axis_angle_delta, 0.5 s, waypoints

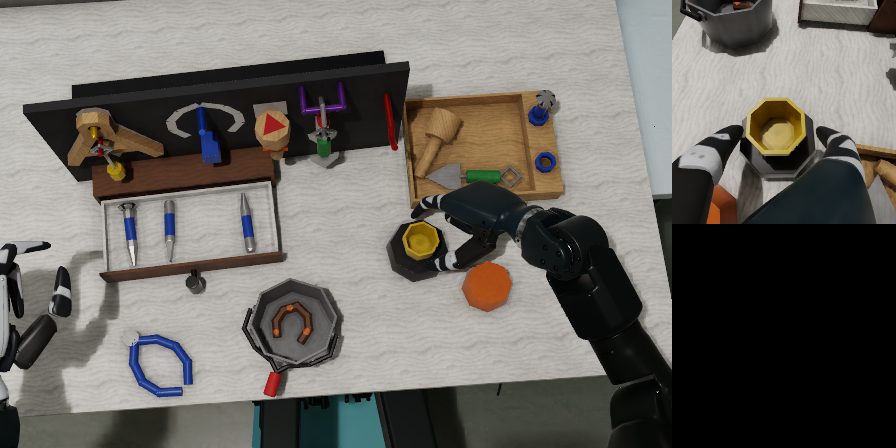R 491 -112 67, -11 69 -72, 99 17 1, 64, tips -4 49 202, 2 125 200, -12 80 139, -35 88 135, -57 99 133. L 441 336 243, 62 -71 -35, 74 36 58, 25, tips -16 84 185, -7 162 173, 5 111 123, 28 117 119, 51 127 115. Camera 150 28 1231, 30 -2 -95, -6 -100 0

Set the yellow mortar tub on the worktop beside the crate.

right position: -0.6 0.4 -0.3; rotation: 0.49 0.63 0.61 0.3; gripper: 0.0; thumb: -0.1 1.1 0.0; index: -0.1 -0.7 -0.1; ring: 0.0 0.0 0.0
left position: 0.0 0.0 0.0; rotation: -0.30 0.89 -0.34 0.1; gripper: 2.9; thumb: 0.0 0.0 0.0; index: 0.0 0.0 0.0
